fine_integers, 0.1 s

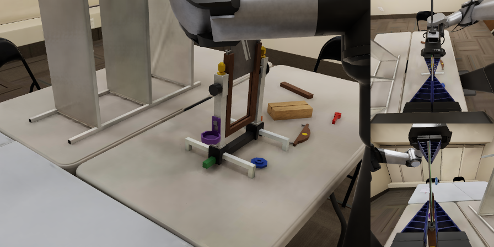R 382 -52 358, 4 100 4, 100 -4 0, 17. L 381 -14 457, -1 -74 -67, -100 2 -1, 3. Camera -206 912 640, 58 -68 -45, -76 -65 0
38232,-5238,35798,-12065,-11653,-12586,1695,38110,-1442,45725,17013,-17472,7632,250

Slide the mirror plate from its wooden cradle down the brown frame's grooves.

38016,-5657,35804,-12033,-11676,-12552,1750,38110,-1442,45725,17013,-17472,7632,0
